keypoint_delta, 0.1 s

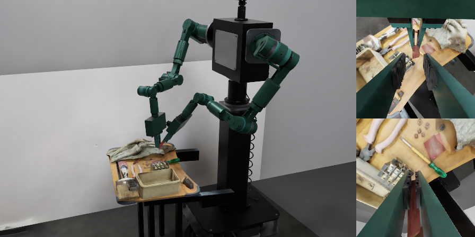R -109 816 1816, 8 100 -4, 42 0 91, 7. L -55 764 1789, -51 83 24, 41 -1 91, 28. Camera 966, 0 34 94, 100 0 0

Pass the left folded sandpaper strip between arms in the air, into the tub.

R500500500503500507497500493 L492511504499500496502500504
